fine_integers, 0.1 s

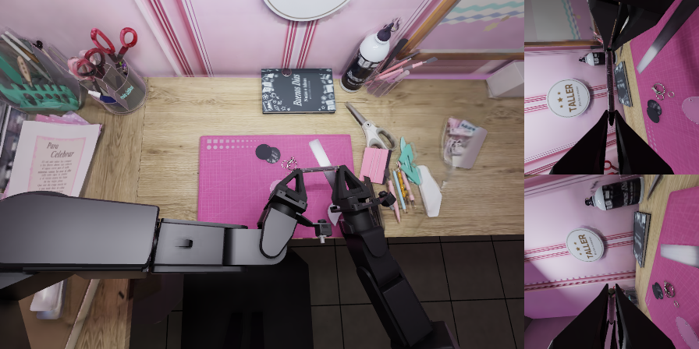R 470 -251 133, 97 23 2, -2 17 -99, 10. L 457 -140 155, 86 -41 -30, -25 18 -95, 10. Camera 368 -53 613, 19 -2 -98, -1 -100 2
46998,-25059,13338,-11834,11117,-9150,952,45665,-14026,15490,-10729,18206,-12864,1025

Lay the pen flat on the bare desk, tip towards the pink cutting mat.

47064,-25143,13161,-11838,11064,-9123,0,45477,-14105,14804,-9237,17488,-13121,0
